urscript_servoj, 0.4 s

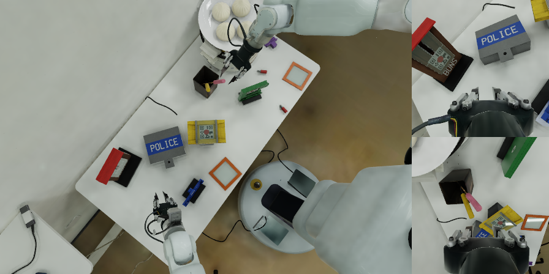R joints 53 50 -109 73 -112 7 51, 599 -185 276, 15 48 -86, -98 18 -7, 42. L joints -17 -19 81 -98 -55 21 0, 553 325 123, 61 -20 -77, -67 -65 -36, 29. Camera 434 161 1176, 10 -13 -99, -80 -60 0
servoj([0.9239, 0.8658, -1.8954, 1.2731, -1.9608, 0.1260, 0.8898]) # right
rq_move(136) # right
servoj([-0.2880, -0.3262, 1.4166, -1.7169, -0.9579, 0.3681, 0.0026]) # left
rq_move(174) # left

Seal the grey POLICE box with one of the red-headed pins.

servoj([0.7601, 0.8040, -1.8234, 1.1045, -1.7750, -0.0178, 1.0705]) # right
servoj([-0.1694, -0.1530, 1.4298, -1.8787, -1.1057, 0.1889, -0.2810]) # left
rq_move(171) # left
